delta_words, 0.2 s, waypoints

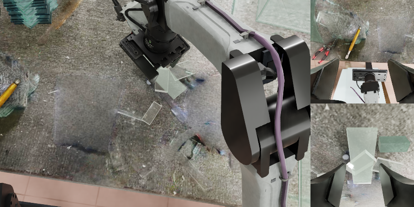R 62 670 349, -11 99 11, 74 0 67, 59. L -240 402 303, 4 90 43, 99 1 -11, 87. Camera 699, 7 93 37, 100 -8 0

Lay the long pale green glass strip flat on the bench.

R left 1 down 3 away 2 tipaway 1 tipleft 1 close 1 L right 0
